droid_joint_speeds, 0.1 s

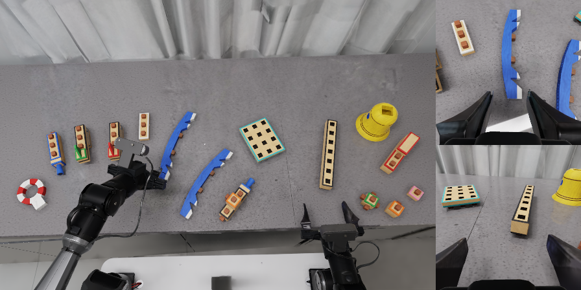R joints 4 1 1 -3 16 2, 187 -289 50, 97 0 -25, 2 -100 7, 99. L joints -18 65 -52 -5 42 2, 293 186 100, 56 -24 -79, -33 -94 5, 43. Camera -6 -8 888, 42 1 -91, -2 -100 -2

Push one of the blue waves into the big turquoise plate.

[0.00, 0.00, 0.00, 0.00, 0.00, 0.00, 0.00, -0.22, 0.39, -0.34, -0.03, 0.25, -0.02, 0.58]
